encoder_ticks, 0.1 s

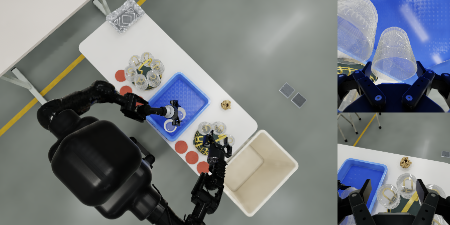R joints 27 -74 35 94 -88 4 14, 415 -299 302, 72 37 -59, 33 -93 -17, 77. L joints -43 -6 -4 -55 112 -19 19, 379 -81 82, 34 -28 -90, 63 77 0, 87. Camera 211 -150 1388, 9 9 -99, 72 -70 0
2356,1204,2442,3117,1049,2098,2208,77,1558,1980,2001,1421,3321,1833,2262,87

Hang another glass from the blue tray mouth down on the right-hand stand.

2279,1184,2513,3129,976,2073,2258,78,1558,1980,2001,1421,3321,1833,2262,87
